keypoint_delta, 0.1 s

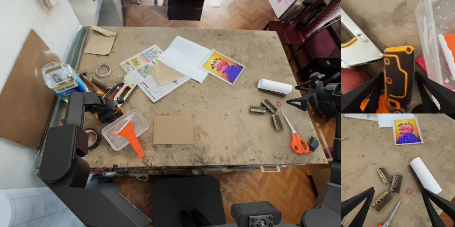R 594 608 365, -49 76 42, 65 0 76, 99. L -274 748 308, 17 98 7, 43 -1 -90, 66. Base. Camera 765, 3 92 39, 100 -4 0

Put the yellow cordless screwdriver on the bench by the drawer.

R500500500 L499496501480501538515500465 B500500500
